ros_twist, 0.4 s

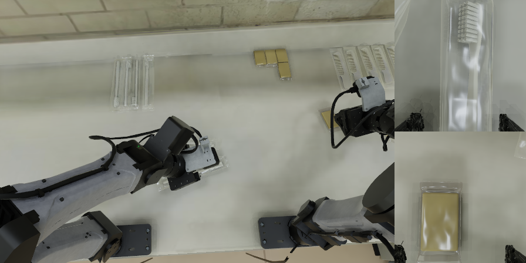R 275 -398 67, 51 6 -86, 20 -98 5, 62. L 166 21 28, 13 -43 -89, -97 -26 -1, 47. Camera -12 7 702, 39 0 -92, -5 -100 -2

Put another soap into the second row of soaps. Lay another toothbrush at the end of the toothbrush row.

right_twist: {linear: {x: 0.000, y: -0.001, z: 0.000}, angular: {x: 0.00, y: 0.01, z: -0.01}}
right_gripper: {position: 0.062}
left_twist: {linear: {x: -0.002, y: 0.001, z: -0.003}, angular: {x: 0.01, y: -0.01, z: 0.00}}
left_gripper: {position: 0.049}
